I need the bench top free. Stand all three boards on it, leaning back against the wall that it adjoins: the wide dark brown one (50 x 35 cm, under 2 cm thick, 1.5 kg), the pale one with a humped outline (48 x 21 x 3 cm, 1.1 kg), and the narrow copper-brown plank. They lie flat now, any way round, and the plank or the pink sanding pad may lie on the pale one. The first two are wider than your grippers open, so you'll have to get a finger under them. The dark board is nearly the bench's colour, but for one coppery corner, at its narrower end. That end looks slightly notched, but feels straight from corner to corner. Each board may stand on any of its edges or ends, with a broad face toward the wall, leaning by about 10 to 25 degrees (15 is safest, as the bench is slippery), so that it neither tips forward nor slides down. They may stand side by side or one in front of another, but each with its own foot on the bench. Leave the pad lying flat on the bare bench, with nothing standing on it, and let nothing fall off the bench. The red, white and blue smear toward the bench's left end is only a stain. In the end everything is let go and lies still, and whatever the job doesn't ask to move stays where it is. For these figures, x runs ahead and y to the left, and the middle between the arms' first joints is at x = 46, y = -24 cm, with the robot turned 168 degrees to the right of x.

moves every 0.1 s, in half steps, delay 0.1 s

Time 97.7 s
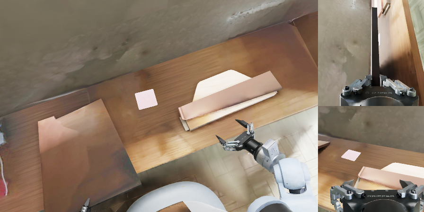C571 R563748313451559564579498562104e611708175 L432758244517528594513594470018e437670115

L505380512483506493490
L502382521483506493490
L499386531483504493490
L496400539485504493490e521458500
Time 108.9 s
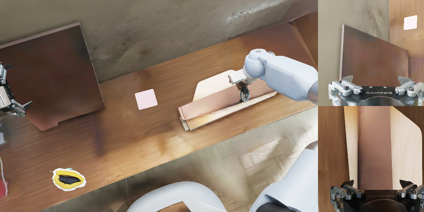C571 R588784361500600502465499594104e620650300 L402670324501579561529558424103e382643197

R499548497
R498538499
R498534499
R498518499
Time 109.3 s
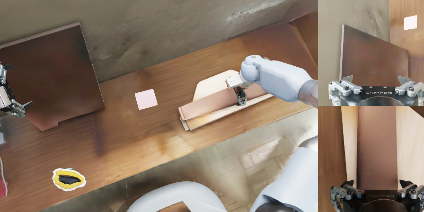C571 R589794361500600501465499594104e617654303 L402670324501579561529558424103e382643197

R496506499
R496500501
hold
hold
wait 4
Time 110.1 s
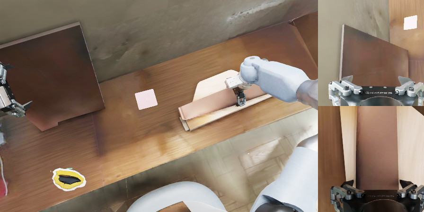C571 R588795361500600501465499594104e616655304 L402670324501579561529558424103e382643197

hold
R500500500498500499460
R500500500498500499460
R503502499500500500460
R503502499500500500460
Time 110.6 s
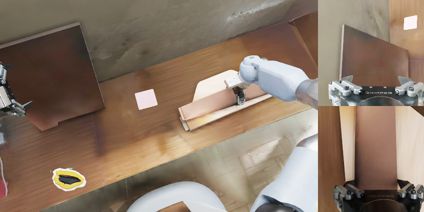C571 R588795361500600500465500594095e616655304 L402670324501579561529558424103e382643197

R503502499500500500460
R481470494502514501490
R459440491506530500490
R419410498510538509490
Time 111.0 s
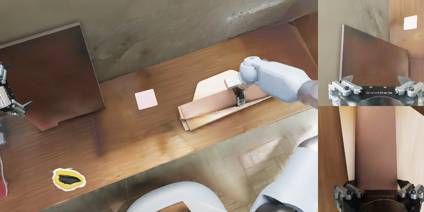C571 R587792359502600501473500596095e618654302 L402670324501579561529558424103e382643197

R391398500512540516490
R381400499512540521490
R377406498513538525490
R381416499515534528490
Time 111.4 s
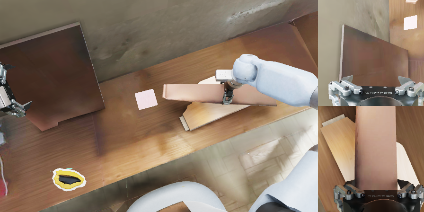C571 R567775358492599509505492600095e624649297 L402670324501579561529558424103e382643197

R385424500514530529490
R385430498512528529490e502478494
R387434499512526529490e496474501
R386434504516526530490
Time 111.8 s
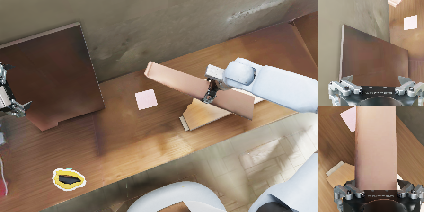C571 R544761357476595521532488594095e628648293 L402670324501579561529558424103e382643197

R382438501515526532490
R375440499517526534490
R370442500518526535490e468492530
R364444500518526535490e451492543
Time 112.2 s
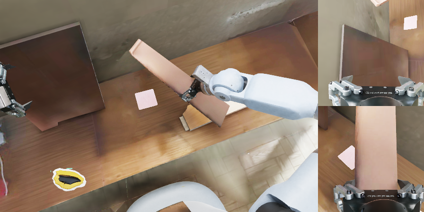C571 R521750358461584538555488583095e626650295 L402670324501579561529558424103e382643197

R367446505520526536490
R364452506522528538490
R364458506520528538490
R361460509522530536490
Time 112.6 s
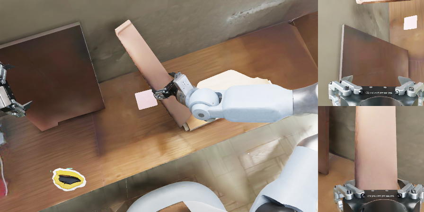C571 R494741360452565559574494567095e611653306 L402670324501579561529558424103e382643197

R362462520524532537490
R362472526527532535490
R369480539529536534490
R390492545525532527490
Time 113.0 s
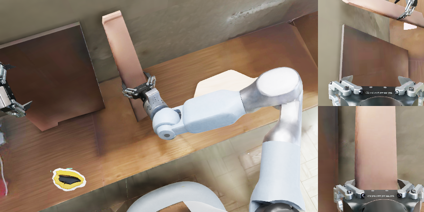C571 R466735364456540580589505546095e582665317 L402670324501579561529558424103e382643197

R413498551521530519490e354552492
R455500551515520511490e413526492
R476502537507506504490
R498508533
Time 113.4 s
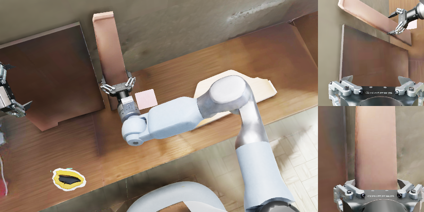C571 R451737371466526590594510532095e556676318 L402670324501579561529558424103e382643197

R491506522
R491504516
R494502513
R495494509
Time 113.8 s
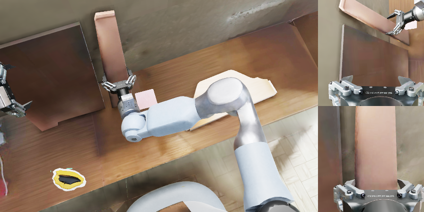C571 R451740374467526591594510531095e555678317 L402670324501579561529558424103e382643197

R494492505
R495492503
R495492503
R495492503
R495492503
R497492501
R497492501
R497492501
R499494502
R499494502
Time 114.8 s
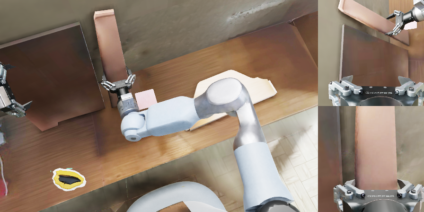C571 R450740375467525591594511532095e555679317 L402670324501579561529558424103e382643197

R499496502
hold
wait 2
R500500500502500501514
R500500500502500501509
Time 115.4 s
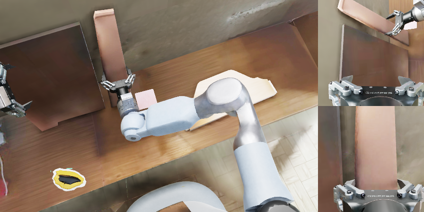C571 R450739375467525591594511532095e555679317 L402670324501579561529558424103e382643197

R500504500501500498507
R503510497
R503510497
R503508499
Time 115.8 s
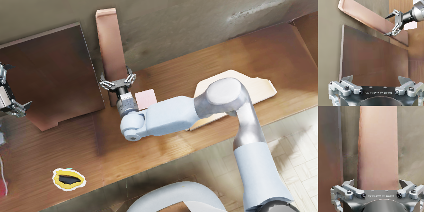C571 R450739375466524591594511532102e554678317 L402670324501579561529558424103e382643197

R503506499
R511500478
R517492457
R514484448
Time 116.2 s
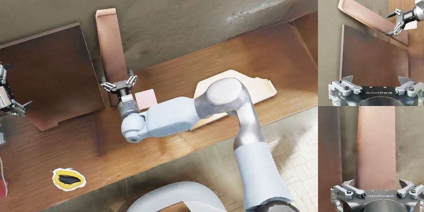C571 R452739373467524591595510531102e555678317 L402670324501579561529558424103e382643197

R513482450
R508490469
R501494490
R499494502
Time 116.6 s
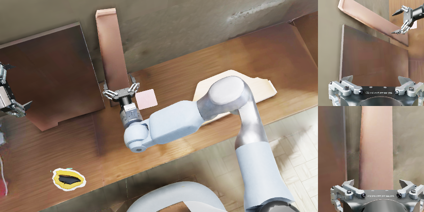C571 R454737365467525591594510532102e556676318 L402670324501579561529558424103e382643197

R499496502
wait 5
R530512505486494491500
R560526508474490483500
R596530521467490479500
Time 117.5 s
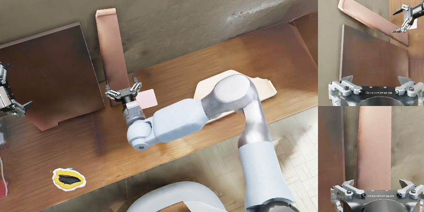C571 R458740366466532588594508534102e562674318 L402670324501579561529558424103e382643197

R605540518463486478500
R618540530465488479500e622440485
R614542529467488479500e603444479
R619542535469490478500
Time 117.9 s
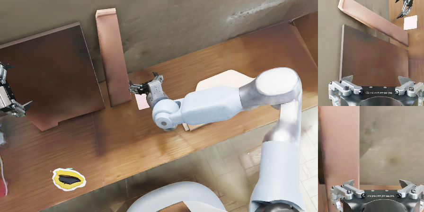C571 R480749371466560572591503541102e587663317 L402670324501579561529558424103e382643197

R620546537469494480500
R621546542472496483500
R622546544472496481500
R623550542472496481500
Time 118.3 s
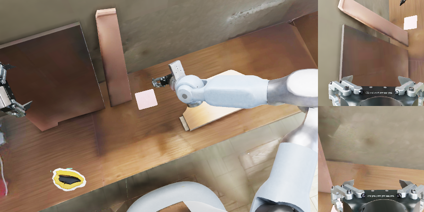C571 R505760377472579554588499547102e602657312 L402670324501579561529558424103e382643197

R622546546476498484500
R626552545476500484500
R626552545475502486500
R626552545477506487500
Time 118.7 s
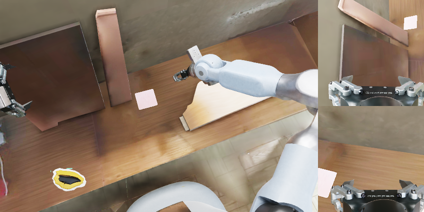C571 R528770384480591536586499551102e606655310 L402670324501579561529558424103e382643197

R627558542477508487500e466496517
R622562538479508487500e456500522
R629556544483512486500
R613552535488516492500
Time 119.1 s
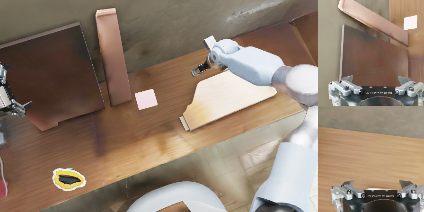C571 R552782392489597521588500547102e600656313 L402670324501579561529558424103e382643197

R595550523489518495500
R555528513495510496500e465508512
R523508507
hold
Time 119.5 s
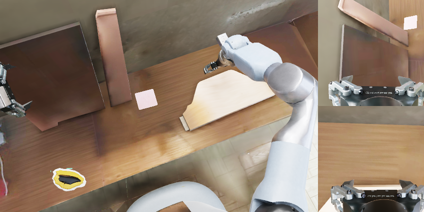C571 R567790396494598516592499540102e593658315 L402670324501579561529558424103e382643197

hold
hold
hold
R499522497
R497542497
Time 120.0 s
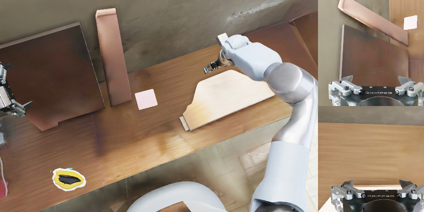C571 R567790396493598517592499540102e592659316 L402670324501579561529558424103e382643197

R500552492
R501544496e464524510
R504532495e468510509
R514524488
